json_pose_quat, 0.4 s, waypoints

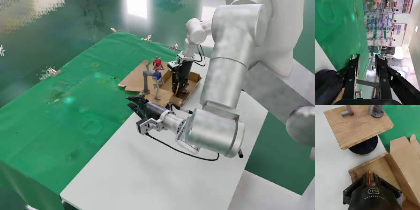R 342 -163 27, 13 13 -98, 91 -41 7, 26. L 385 190 227, 91 -31 -27, 25 -11 96, 30. Camera -159 901 1033, 37 -63 -68, -86 -50 0
{"right": {"position": [0.342, -0.163, 0.027], "rotation": [0.020, -0.834, -0.543, -0.093], "gripper": 0.026}, "left": {"position": [0.385, 0.190, 0.227], "rotation": [0.487, 0.653, 0.456, 0.359], "gripper": 0.030}}

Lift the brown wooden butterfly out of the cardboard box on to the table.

{"right": {"position": [0.343, -0.164, 0.024], "rotation": [0.019, -0.835, -0.542, -0.093], "gripper": 0.000}, "left": {"position": [0.384, 0.190, 0.227]}}
